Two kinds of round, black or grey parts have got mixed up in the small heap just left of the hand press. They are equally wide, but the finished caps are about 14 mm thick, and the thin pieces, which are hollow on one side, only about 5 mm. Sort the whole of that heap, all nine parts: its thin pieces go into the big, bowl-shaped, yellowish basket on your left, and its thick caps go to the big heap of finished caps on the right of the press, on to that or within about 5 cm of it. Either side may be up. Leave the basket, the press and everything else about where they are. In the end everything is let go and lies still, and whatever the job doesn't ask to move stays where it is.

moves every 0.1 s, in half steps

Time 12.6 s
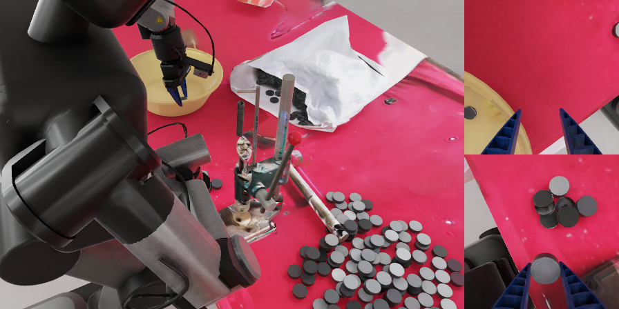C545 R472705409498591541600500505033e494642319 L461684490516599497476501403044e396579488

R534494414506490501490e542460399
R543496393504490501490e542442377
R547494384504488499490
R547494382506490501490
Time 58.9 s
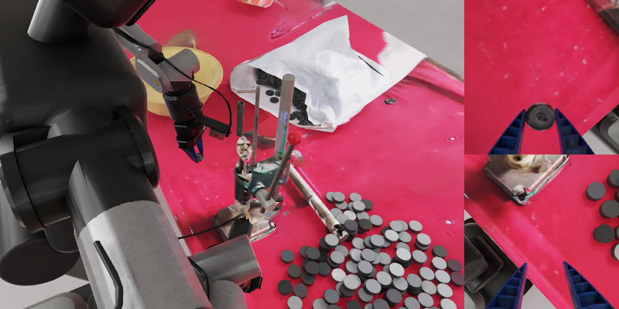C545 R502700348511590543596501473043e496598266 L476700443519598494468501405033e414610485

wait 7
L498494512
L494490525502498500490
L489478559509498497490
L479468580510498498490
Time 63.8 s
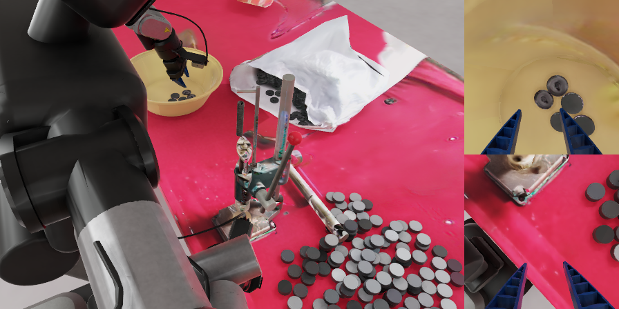C545 R502700348511590543596501473043e496598266 L458701544526593527482532407044e401599487

L506428459
L507440453495502503500
L508448447493502503500
L510458439491502503500
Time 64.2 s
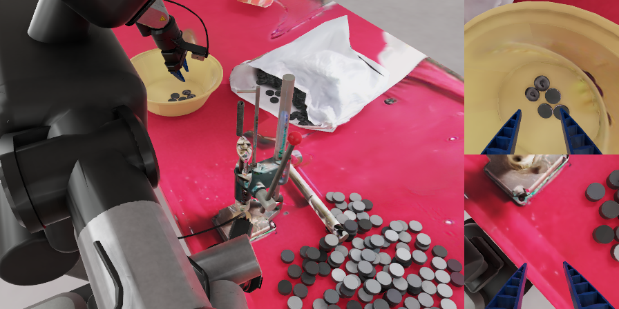C545 R502700348511590543596501473043e496598266 L459689534524594523480528406044e397587488

L508466434490502502500
L508478422487502504500
L509484416485502504500
L512488395481504505500
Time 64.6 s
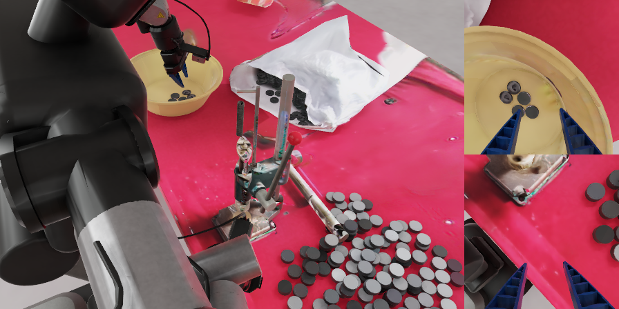C545 R502700348511590543596501473043e496598266 L460685517521597513479517404044e395582488

L515488379479504507500e496500499
L516490383479504505500e498508500
L512494397481504503500
L507496428487502504500
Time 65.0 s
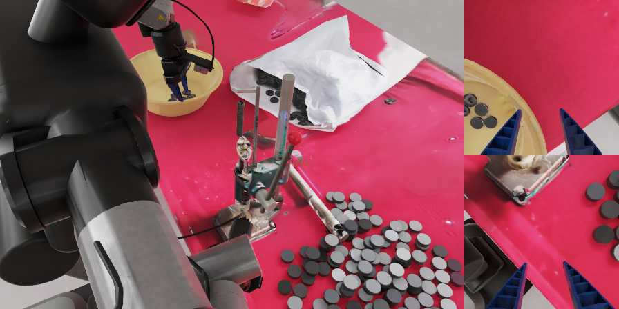C545 R502700348511590543596501473043e496598266 L462684495517599499477503403044e395582488

L509496455491502503500
L507496481
L505498493
L504498499
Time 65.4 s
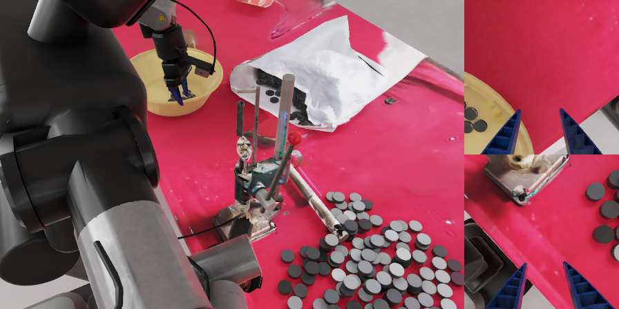C545 R502700348511590543596501473043e496598266 L462683491516599496476500403044e396583488

L504498499
L504498501
L504498501
hold
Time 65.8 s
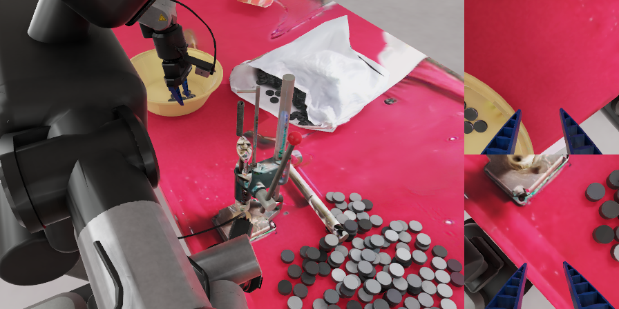C545 R502700348511590543596501473043e496598266 L462683490516599496476500403044e396583488

hold
hold
hold
hold
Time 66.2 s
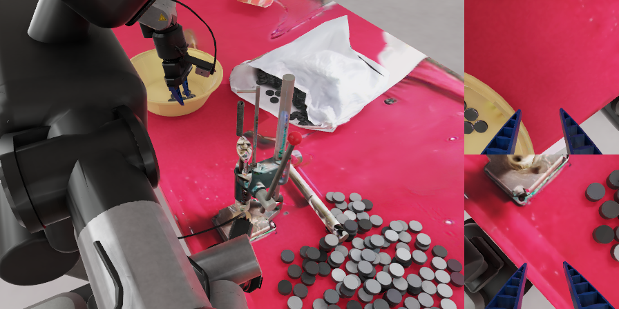C545 R502700348511590543596501473043e496598266 L463683491516599496476500403044e396583488

hold
hold
hold
hold
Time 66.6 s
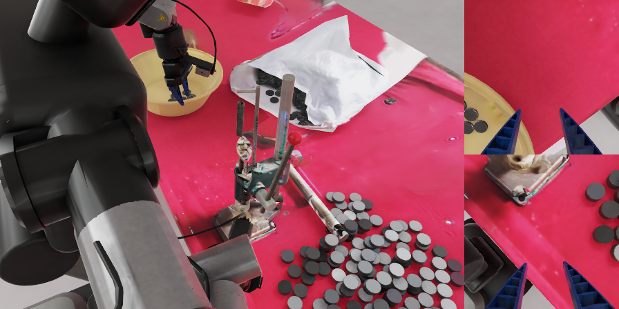C545 R502700348511590543596501473043e496598266 L463683491516599496476500403044e396583488

done
